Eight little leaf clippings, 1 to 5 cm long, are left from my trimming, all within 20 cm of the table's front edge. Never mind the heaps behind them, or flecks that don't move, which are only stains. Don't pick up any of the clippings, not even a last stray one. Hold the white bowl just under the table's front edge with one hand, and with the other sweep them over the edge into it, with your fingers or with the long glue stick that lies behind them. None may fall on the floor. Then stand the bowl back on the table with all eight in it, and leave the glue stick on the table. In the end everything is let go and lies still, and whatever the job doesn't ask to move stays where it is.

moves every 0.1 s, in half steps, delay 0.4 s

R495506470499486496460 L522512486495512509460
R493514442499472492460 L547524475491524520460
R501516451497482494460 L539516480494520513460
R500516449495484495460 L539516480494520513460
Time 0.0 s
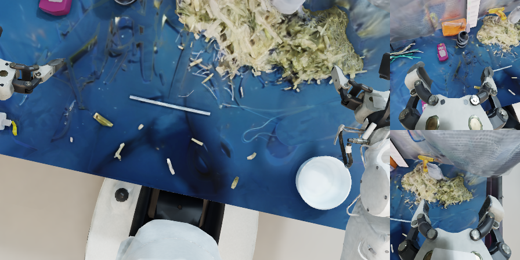C593 R585664274507558581600501490121e572658150 L434658285537558572588503452120e414646166

R493516438497472492460 L548524472489526520460
R501514453497482494473 L539516480492520513460
R503516451497482494488 L540514482494520513467
R493514438499472492500 L549524474491526520481
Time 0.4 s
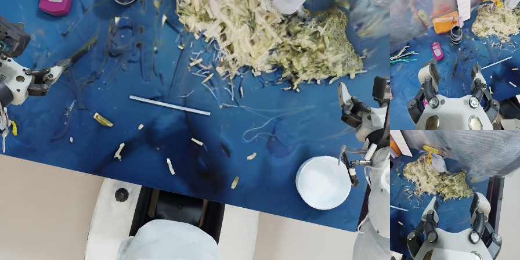C593 R583666265497558581600498505070e575655141 L441661282540565565581509442069e411645167

R501516451497482494500 L540514482494520513493e460484526
R498516450497482494500 L540514482494520513500e453480534
R494516436497472492500 L546524471491526522500
R499516452495482495500 L537516480494518515500
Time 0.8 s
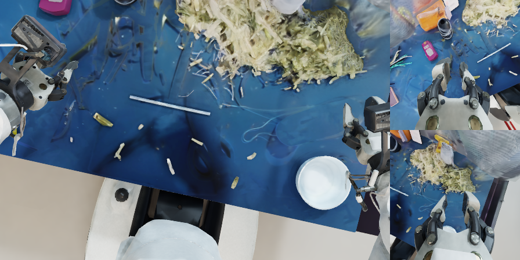C593 R582668255485559579597494523036e579649130 L449666277540574553570513429017e406644171

R501514453497482494500 L540514482494518513500e465482550
R493514438499472492500 L549522474491526518500e457476573
R499516452497482494500 L535518480494520513500
R501516451497482494500e525450466 L536516482494520515500
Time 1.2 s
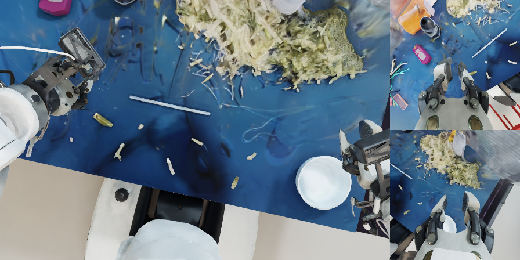C593 R581671244475561575592490538036e581642120 L457670272539582543556516419013e399642179

R495516438497472492500e534436460 L544524473491526522500e490488582
R498520448493482493500 L538514482494520513500e479476572
R498518450495482495500 L534516483494520515500
R494516436499472492500e520444473 L545524477491524520500
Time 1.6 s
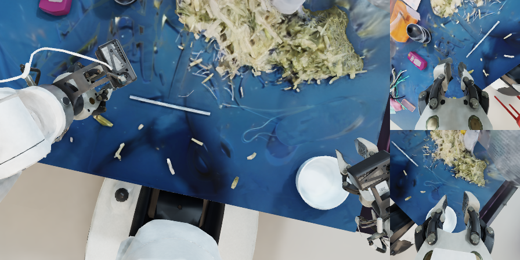C593 R579672234465562571583486554036e582635113 L465674268534588532541517410013e394639191

R501514453497482494500e533440479 L540516482494518511500e501480575
R496520448493480495500 L534516485494520515500e498458593
R494518436497472492500 L543522477491526522500
R499514454497482494500e520452487 L532514487496520515500
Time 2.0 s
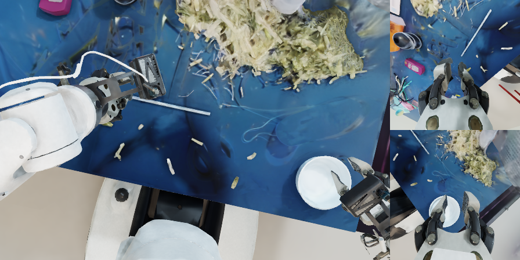C593 R578675225458565564573483566036e586627108 L473677263529593523526516405013e393637204

R499520456497480494500e536444495 L532516487496520515500
R493530440495468493500 L545524475491524522500e551446609
R497524456495480495500 L532514487496518515500e539450585
R497524468497482496500e545452513 L509502507503508506500
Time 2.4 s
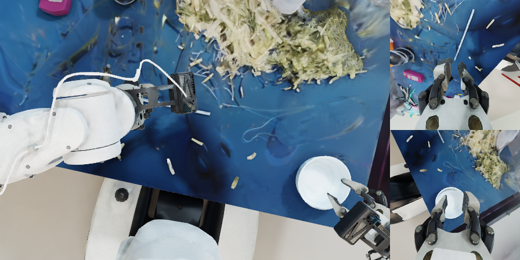C593 R577678214451568555560481577036e589618104 L482681259522597513510511401013e396631223

R495530470497478494500e560444523 L497500505
R494536462493478493500 Le497474519
R497520478497488496500 Le497466523
R496516484498490498500e525480516 L497500505
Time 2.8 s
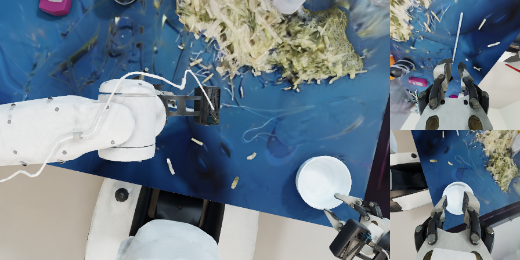C593 R576682206446570546546479586036e595609104 L488684255514599507497508400013e403623238

R496518486498488498500e529482520
R498520484498488498500 Le499468520
R498518488500492498500 Le500458526
R497514490498492498500 L495500505
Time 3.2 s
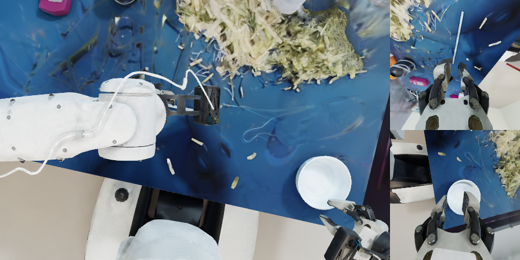C593 R575687201443573538534479592036e603602108 L488684255513599508496508400013e403619241

R497512490498492498500
R499512492500494498500
R499512492500494498500 Le501462522
R497510492498494500500 Le502458524
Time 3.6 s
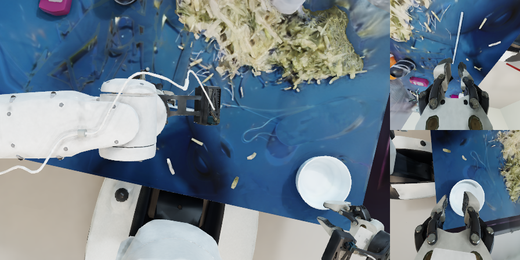C593 R575690199442574534528479594036e607600111 L488684255513599508496508400013e403616243

R497506494 L495498507
R500502498
hold
hold
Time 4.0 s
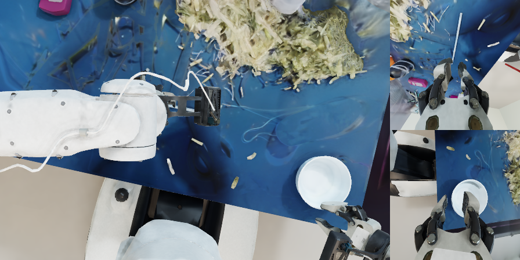C593 R574693198441575531523479595036e608600112 L488684255513599507496508400013e403613245

hold
hold
hold
hold
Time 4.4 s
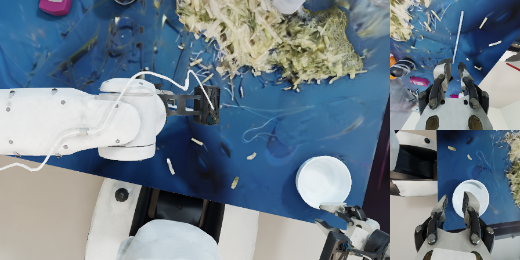C593 R574693198441575530523480595036e609600113 L488684255513599508496508400013e403611246

hold
hold
L507506495498502500500e507500505
L522522484492506501500e525496516
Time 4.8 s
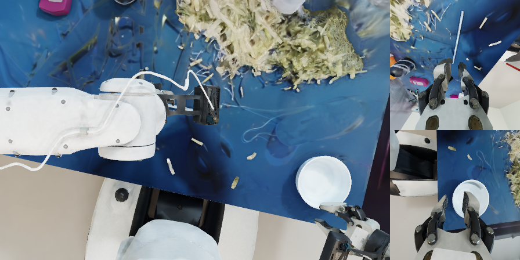C593 R574693198441575530523480595036e609600113 L488684255513599508496508400013e403610246

L538540474488512502500e550490533
L544554471488516504500e567480542
L537562478491518507500e580472546
L521566495496518513500e588462543
L504562516502514516500e587456537
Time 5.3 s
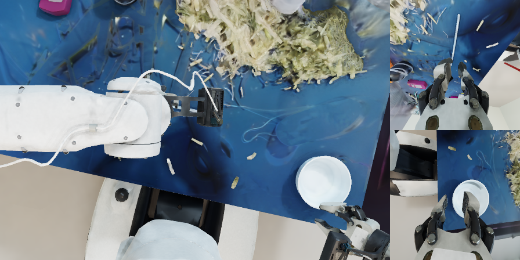C593 R574693198441575530522480595036e609600113 L492689252513599502493503400013e409609250

L493552533506512515500e579454528
L488538540508508513500e562460519
L489520534507504509500e540474510
L494508515503502504500e517488504
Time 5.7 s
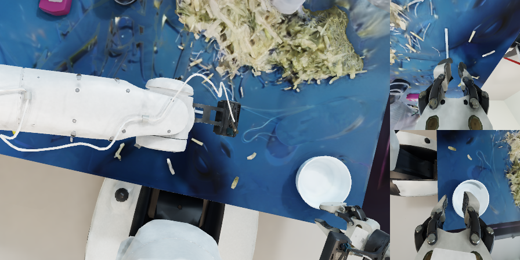C593 R574693198441575530522480595036e609600113 L498702250506600496482497402013e423603257

hold
hold
hold
hold
